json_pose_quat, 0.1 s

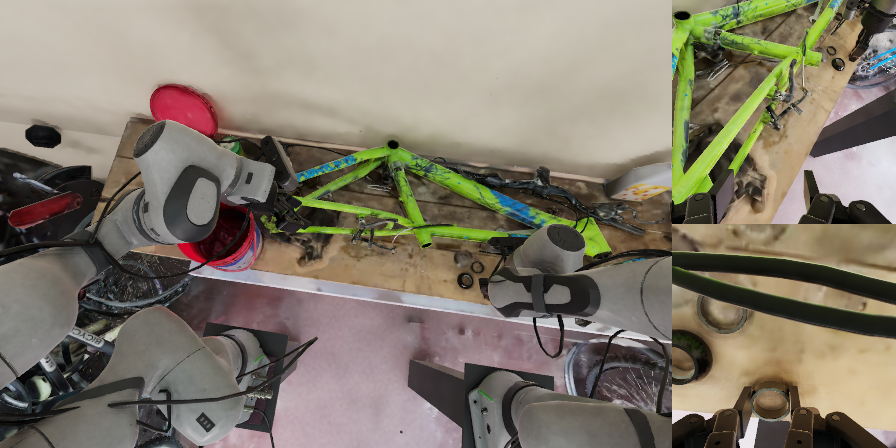R 270 -318 13, -20 -2 -98, 14 -99 0, 34. L 338 213 270, 3 -56 -83, -81 -50 31, 60. Camera 103 100 1007, 29 4 -96, 15 -99 0
{"right": {"position": [0.270, -0.318, 0.013], "rotation": [0.005, 0.992, 0.070, -0.103], "gripper": 0.034}, "left": {"position": [0.338, 0.213, 0.270], "rotation": [0.253, 0.854, -0.430, 0.145], "gripper": 0.060}}

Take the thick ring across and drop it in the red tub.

{"right": {"position": [0.274, -0.311, 0.037], "rotation": [-0.008, 0.992, 0.071, -0.106], "gripper": 0.000}, "left": {"position": [0.348, 0.153, 0.266], "rotation": [0.314, 0.790, -0.492, 0.188], "gripper": 0.065}}
